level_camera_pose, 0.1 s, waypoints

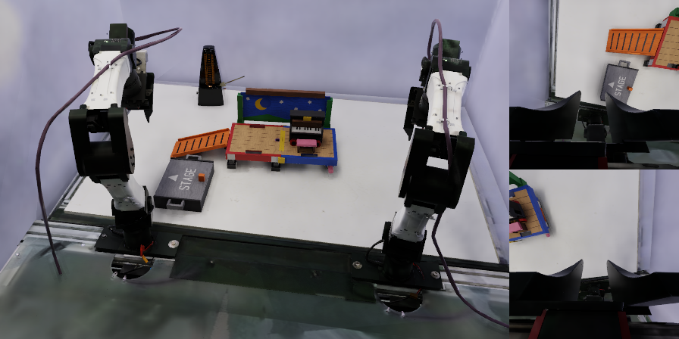R 406 638 912, 17 82 55, 96 0 -29, 49. L -298 640 999, -3 83 56, 100 1 5, 50. Camera 863, 0 63 77, 100 0 0
R601660478517582555596500471049 L426660500497583556600501505050

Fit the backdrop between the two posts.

done
